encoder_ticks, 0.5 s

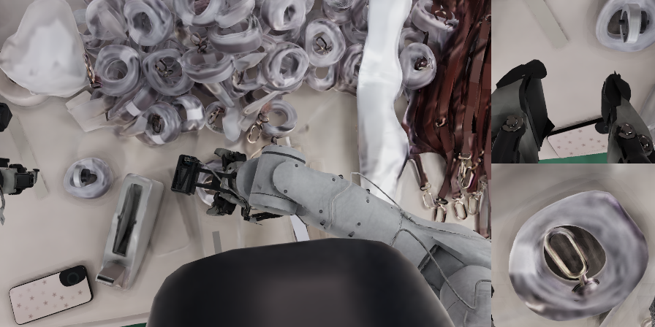R joints -56 -68 32 -101 -57 -10 70, 339 41 23, 18 45 -87, 94 -35 1, 119. L joints 114 36 -91 -114 -32 11 -32, 378 375 164, 24 -3 -97, -18 -98 -1, 38. Camera 184 2 1007, 19 -3 -98, -14 -99 0
1413,1274,2409,894,1404,1933,2840,119,3350,2458,1008,753,1689,2169,1689,38

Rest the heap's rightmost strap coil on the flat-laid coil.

1411,1278,2408,886,1404,1936,2841,120,3350,2458,1008,753,1689,2169,1689,39
